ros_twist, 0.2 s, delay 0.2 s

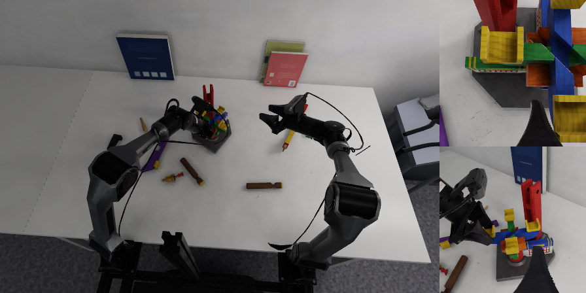R 428 -169 256, 54 79 -29, 79 -59 -13, 50. L 434 51 129, 42 -27 -87, -54 -84 0, 45. Camera -125 -22 948, 51 1 -86, 5 -100 2

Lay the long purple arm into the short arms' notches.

right_twist: {linear: {x: 0.000, y: 0.000, z: 0.000}, angular: {x: 0.00, y: 0.00, z: 0.00}}
right_gripper: {position: 0.050}
left_twist: {linear: {x: -0.042, y: 0.025, z: 0.070}, angular: {x: 0.00, y: 0.02, z: 0.02}}
left_gripper: {position: 0.046}
